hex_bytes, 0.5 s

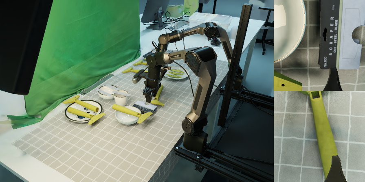R 110 666 1253, -20 89 -40, -89 2 46, 48. L 69 653 1026, -5 99 14, 52 -10 85, 47. Camera 746, 0 52 86, 100 0 0

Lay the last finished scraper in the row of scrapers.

88C76B8578538516C284D7FC804800800800800842
